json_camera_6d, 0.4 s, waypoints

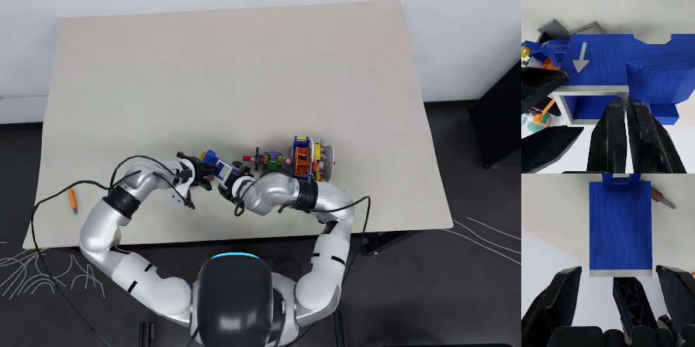R -80 4 926, -45 -30 84, -51 86 4, 57. L -115 -13 947, 56 -10 82, -76 -47 45, 3. Camera 1051, -1 -34 -94
{"right": {"position": [-0.080, 0.004, 0.926], "rotation": [0.733, 0.413, 0.540, -0.511, 0.859, 0.036], "gripper": 0.057}, "left": {"position": [-0.115, -0.013, 0.947], "rotation": [-0.343, 0.876, 0.339, -0.756, -0.472, 0.453], "gripper": 0.003}}

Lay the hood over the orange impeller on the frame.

{"right": {"position": [-0.080, 0.005, 0.928], "rotation": [0.738, 0.413, 0.534, -0.508, 0.860, 0.036], "gripper": 0.032}, "left": {"position": [-0.115, -0.013, 0.947], "rotation": [-0.342, 0.877, 0.339, -0.757, -0.470, 0.453], "gripper": 0.000}}
